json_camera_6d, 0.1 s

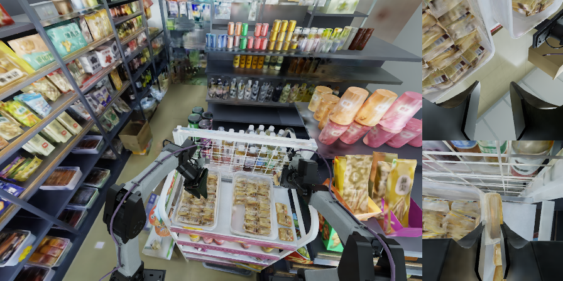R 349 192 817, -5 -9 99, 99 12 7, 17. L -39 234 709, 58 69 43, 73 -22 -64, 39. Camera 869, 1 -70 -72
{"right": {"position": [0.349, 0.192, 0.817], "rotation": [0.127, -0.988, -0.087, 0.990, 0.121, 0.066], "gripper": 0.017}, "left": {"position": [-0.039, 0.234, 0.709], "rotation": [0.349, -0.685, 0.639, 0.734, -0.223, -0.641], "gripper": 0.039}}

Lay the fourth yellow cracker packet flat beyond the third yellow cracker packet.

{"right": {"position": [0.347, 0.235, 0.847], "rotation": [0.128, -0.990, -0.055, 0.990, 0.124, 0.064], "gripper": 0.011}, "left": {"position": [-0.039, 0.234, 0.709], "rotation": [0.349, -0.685, 0.640, 0.735, -0.223, -0.640], "gripper": 0.040}}
